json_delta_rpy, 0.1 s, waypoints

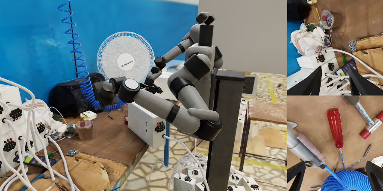R 366 -185 112, 27 28 -92, 28 89 36, 90. L 343 346 278, 60 -34 -73, -64 34 -68, 39. Camera -151 1093 633, 35 -87 -34, -93 -37 0

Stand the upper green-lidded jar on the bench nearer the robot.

{"right": {"position": {"x": 10.7, "y": -33.2, "z": 5.3}, "rotation": {"roll": 4.5, "pitch": 1.9, "yaw": -12.6}, "grip": 0.99}, "left": {"position": {"x": 14.4, "y": 11.5, "z": -13.9}, "rotation": {"roll": -7.8, "pitch": 3.4, "yaw": 6.6}, "grip": 0.45}}
